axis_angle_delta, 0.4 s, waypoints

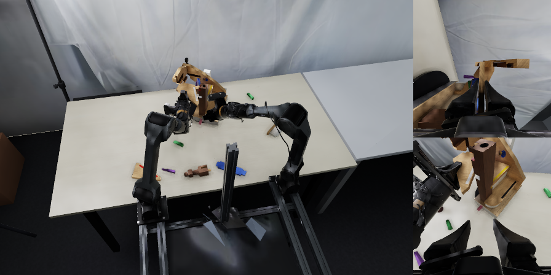R 349 -37 165, 65 24 -72, 28 -96 -7, 46. L 502 79 170, 98 -21 0, 0 -1 100, 10. Camera -560 166 1146, 62 -12 -78, -18 -98 0

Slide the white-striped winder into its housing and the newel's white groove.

right position: 0.0 0.0 0.0; gripper: 4.5
left position: 0.4 -0.2 0.4; rotation: -0.86 -0.33 0.39 1.1; gripper: 0.0
